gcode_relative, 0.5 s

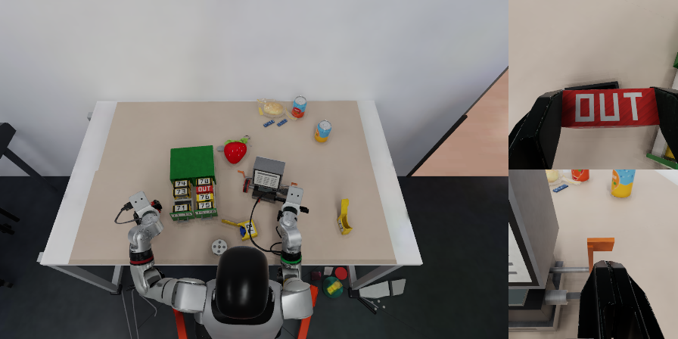R 392 -156 123, 93 -18 -33, -20 -98 0, 0. L 304 366 110, 63 44 -64, 59 -80 2, 62. Camera -108 -15 1107, 51 1 -86, 5 -100 2

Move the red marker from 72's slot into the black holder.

T1 G91 G1 X0.0 Y0.0 Z0.0 A0.0 B0.0 C0.0 S0.2
T2 G91 G1 X-5.8 Y-0.8 Z-12.0 A0.4 B1.8 C4.7 S58.8
